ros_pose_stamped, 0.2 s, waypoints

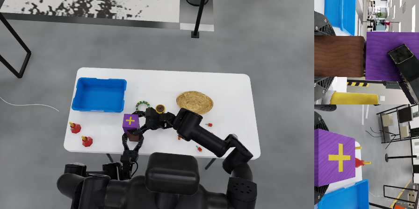R 372 206 213, -3 87 -50, 100 3 -1, 73. L 377 192 94, 100 2 1, 2 -100 2, 65. Camera -26 35 1298, 44 3 -90, 9 -100 1
right_pose: {position: {x: 0.3724, y: 0.2057, z: 0.2131}, orientation: {x: -0.605, y: -0.619, z: -0.346, w: 0.361}}
right_gripper: {position: 0.0731}
left_pose: {position: {x: 0.3773, y: 0.1925, z: 0.0935}, orientation: {x: -0.702, y: -0.012, z: -0.712, w: 0.001}}
left_gripper: {position: 0.0651}

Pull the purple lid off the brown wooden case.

right_pose: {position: {x: 0.3732, y: 0.2058, z: 0.2375}, orientation: {x: -0.611, y: -0.615, z: -0.348, w: 0.356}}
right_gripper: {position: 0.0596}
left_pose: {position: {x: 0.3771, y: 0.1963, z: 0.0913}, orientation: {x: -0.703, y: -0.012, z: -0.711, w: 0.005}}
left_gripper: {position: 0.0513}
